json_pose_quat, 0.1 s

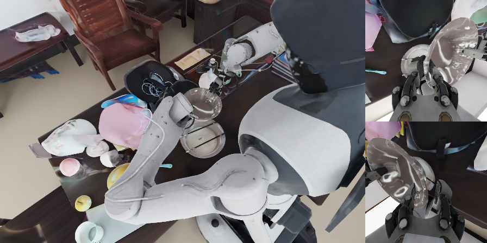R 374 -79 214, 11 46 -88, 16 -88 -44, 50. L 372 77 220, 26 -45 -85, -15 -89 42, 6. Camera 15 410 982, 38 -33 -87, -65 -76 0
{"right": {"position": [0.374, -0.079, 0.214], "rotation": [0.232, -0.968, -0.065, -0.071], "gripper": 0.050}, "left": {"position": [0.372, 0.077, 0.220], "rotation": [0.227, 0.961, -0.045, 0.148], "gripper": 0.006}}

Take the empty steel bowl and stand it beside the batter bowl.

{"right": {"position": [0.374, -0.078, 0.214], "rotation": [0.236, -0.967, -0.065, -0.072], "gripper": 0.009}, "left": {"rotation": [0.227, 0.962, -0.044, 0.148], "gripper": 0.000}}
